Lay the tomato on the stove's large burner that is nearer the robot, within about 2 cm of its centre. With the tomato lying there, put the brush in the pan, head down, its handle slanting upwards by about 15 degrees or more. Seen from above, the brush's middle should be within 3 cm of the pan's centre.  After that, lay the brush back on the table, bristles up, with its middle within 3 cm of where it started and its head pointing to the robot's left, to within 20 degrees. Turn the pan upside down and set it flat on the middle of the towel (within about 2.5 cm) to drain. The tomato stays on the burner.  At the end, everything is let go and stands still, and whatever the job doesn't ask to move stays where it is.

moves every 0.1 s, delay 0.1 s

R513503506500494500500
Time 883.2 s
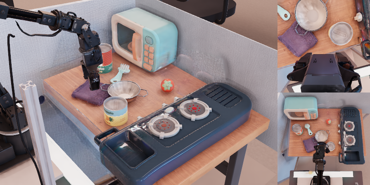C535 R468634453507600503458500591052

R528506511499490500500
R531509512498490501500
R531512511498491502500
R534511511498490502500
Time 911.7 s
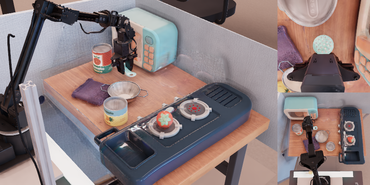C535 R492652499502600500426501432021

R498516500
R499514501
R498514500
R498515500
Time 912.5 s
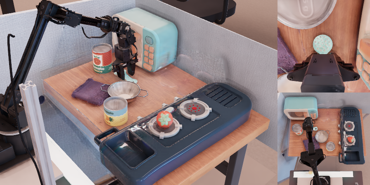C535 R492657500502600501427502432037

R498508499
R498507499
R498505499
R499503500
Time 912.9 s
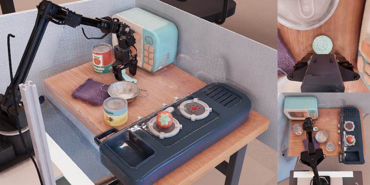C535 R492658499502600501427502432046

hold
hold
hold
hold
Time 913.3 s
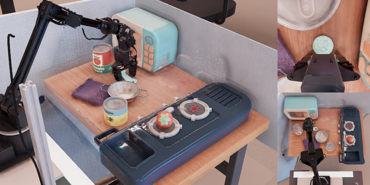C535 R491659499501600500427501432046

hold
R501477499
R501454498500499501500
R506460490504494506500
R513469485510491509500
R516486475509492511500
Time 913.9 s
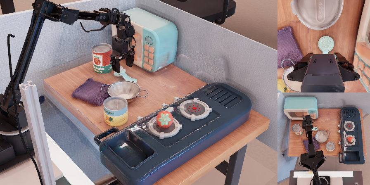C535 R490649499494600503434498425046

R519493471509493512500
R517494472508493512500
R516495472508493512500
R517497473508492513500
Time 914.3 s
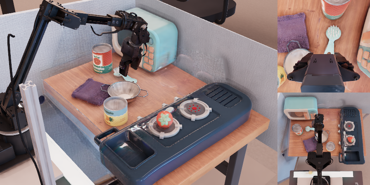C535 R495646490475596513446497416046

R517500472508492514500
R516502472507492514505
R515502472507492513505
R510501482504496508500
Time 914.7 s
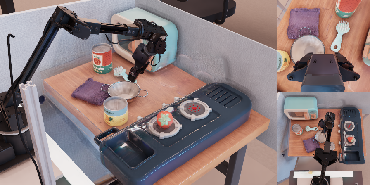C535 R500646482456588518461499408049

R509501484504497507500
R507500484505494509500
R508501484505495509500
R507502487503498505500
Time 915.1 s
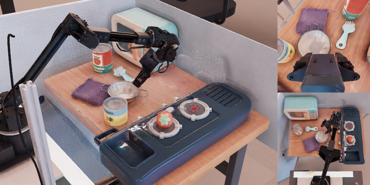C535 R503647477445581519469501405051

R505500489502498504500
R504498490502497505500
R505500490502497505500
R505501490503498505500
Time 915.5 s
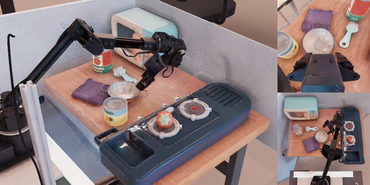C535 R504647474439577519473502404051

R505500489503498505500
R505499489503497505500
R504500492502498503500
R502500494
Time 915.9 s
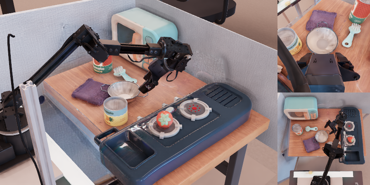C535 R506647471434573519477504403051

R501499496
R501498496
R500498497
R500498497
R501498497
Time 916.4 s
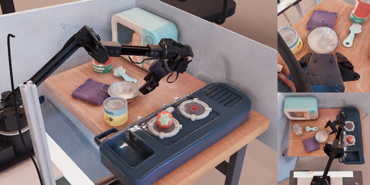C535 R506647471433572519477504403051

R500499498
hold
hold
hold
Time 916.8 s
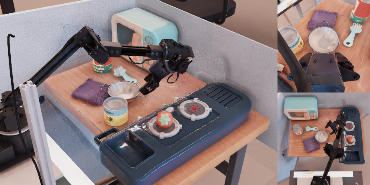C535 R506647470433572519477504403051

R497508501
R493517501
R494516501
R495511502
R497508502
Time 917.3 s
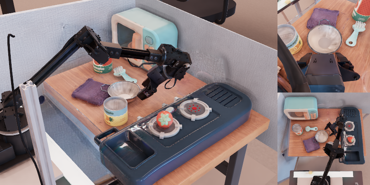C535 R504652470432571520477505403051

R497506502
R498503502499500499495
R499501501499500499495
R500501501500500499495
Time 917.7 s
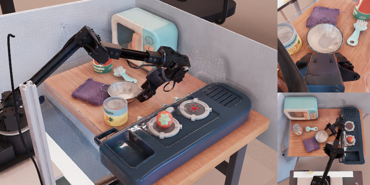C535 R503654470432571520476505403048

R500501502500500499495
R500501502500500499495
R500500501500500499495
R500500500499500500495
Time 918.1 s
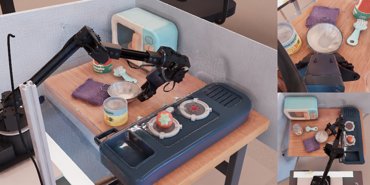C535 R504654470433571520476505403041

R500500500500500500495
R500500501500500500495
R500500500500500500495
R500500500500500500495
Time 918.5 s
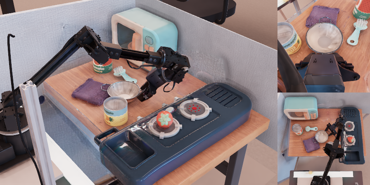C535 R504654470433571520476505403037

R500500500500500500508
R500486501
R501472501
R500463501
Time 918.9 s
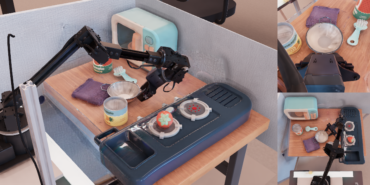C535 R503653470432571520476504403037

R502458502
R501473502
R500488502
R498496502
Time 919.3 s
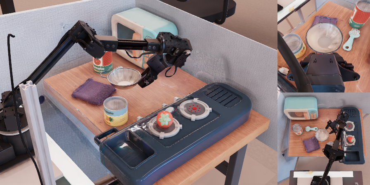C535 R504642470433572519476504403037

R499497502
R499497501
R499496501
R499497501
R499498501
hold
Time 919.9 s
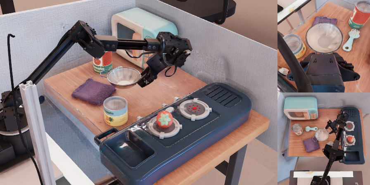C535 R504641470433571520476504403037

hold
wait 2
R496493501497500492500
R491488502495500485500
R488482505494500480500
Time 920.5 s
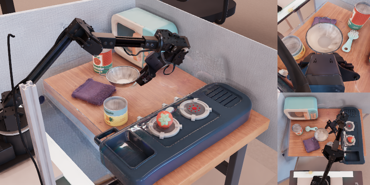C535 R503639471436575520476505403037

R487481505493500479500
R488483504493499479500
R488484504494499480500
R488484504494499480500
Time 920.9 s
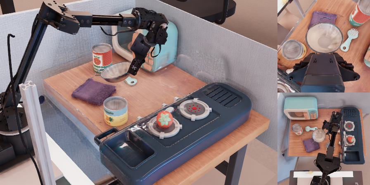C535 R498633472460591513476502403037

R488485504493499480500
R488485505494499479500
R488486505494498479500
R488487505494498480500
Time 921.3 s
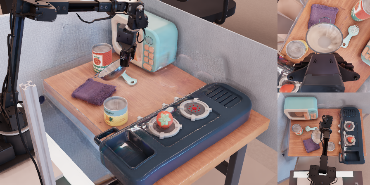C535 R493627474485599503474499403037

R488488506494498480500
R488489506494498479500
R488490506494497480500
R488492506494497480500
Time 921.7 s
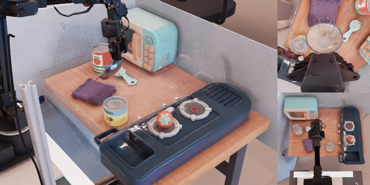C535 R488622475512599493473497404037

R487494506494498480500
R487495507494497480500
R487496507494496480500
R487497508494496481500
